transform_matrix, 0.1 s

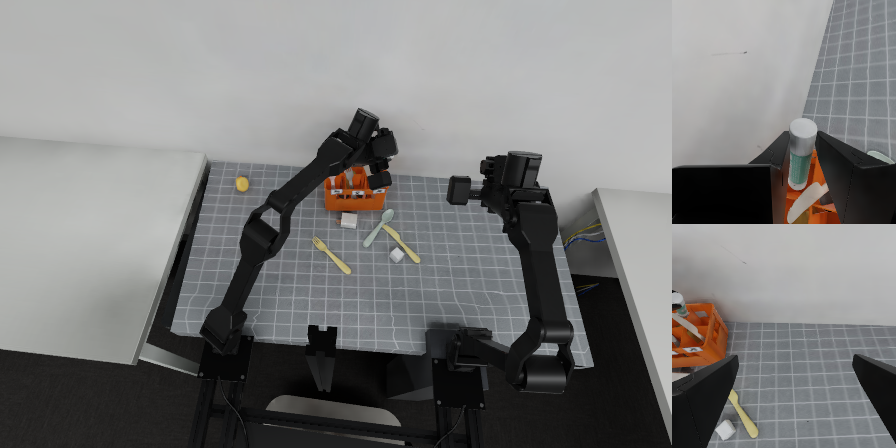R 351 -296 332, 76 0 -65, 2 -100 1, 86. L 501 -89 236, 51 -62 -60, -86 -29 -43, 16. Camera -154 29 1009, 48 1 -88, 7 -100 2
right matrix: 0.648 0.015 0.762 0.351 0.018 -1.000 0.005 -0.296 0.762 0.011 -0.648 0.332; gripper: 0.086
left matrix: -0.090 -0.858 0.505 0.501 -0.734 -0.285 -0.616 -0.089 0.673 -0.427 -0.604 0.236; gripper: 0.016

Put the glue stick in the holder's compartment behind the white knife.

right matrix: 0.646 0.015 0.763 0.351 0.018 -1.000 0.005 -0.296 0.763 0.011 -0.647 0.333
left matrix: 0.064 -0.864 0.499 0.522 -0.595 -0.434 -0.676 -0.083 0.801 -0.254 -0.542 0.239; gripper: 0.010
